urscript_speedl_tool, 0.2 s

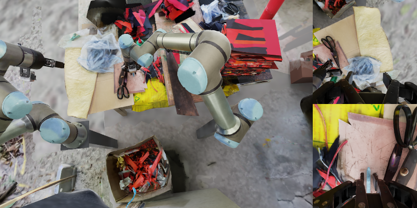R -173 1060 535, -3 100 -7, -97 -5 -26, 23. L -488 728 412, 8 93 36, -98 0 21, 71. Camera 1043, -1 96 28, 100 1 0

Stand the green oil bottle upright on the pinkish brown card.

speedl(in_tool([-0.007, -0.013, -0.207, -0.04, -0.35, -0.27]), a=5) # right
rq_move(190) # right
speedl(in_tool([0.000, 0.000, 0.000, 0.00, 0.00, 0.00]), a=5) # left
rq_move(46) # left
